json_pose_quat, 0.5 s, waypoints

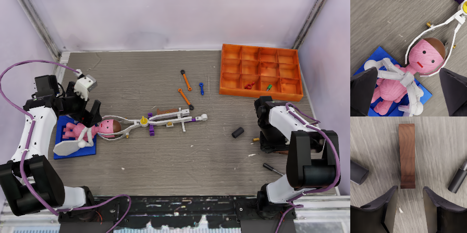R 223 -356 37, -9 -48 -87, -98 20 -1, 37. L 326 305 151, 54 -45 -71, -64 -77 0, 89. Camera -162 -9 962, 49 1 -87, -1 -100 -2
{"right": {"position": [0.223, -0.356, 0.037], "rotation": [0.195, 0.611, -0.750, 0.164], "gripper": 0.037}, "left": {"position": [0.326, 0.305, 0.151], "rotation": [0.131, 0.870, -0.311, 0.359], "gripper": 0.089}}

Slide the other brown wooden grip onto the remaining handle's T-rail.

{"right": {"position": [0.226, -0.362, 0.022], "rotation": [0.195, 0.618, -0.744, 0.162], "gripper": 0.038}}
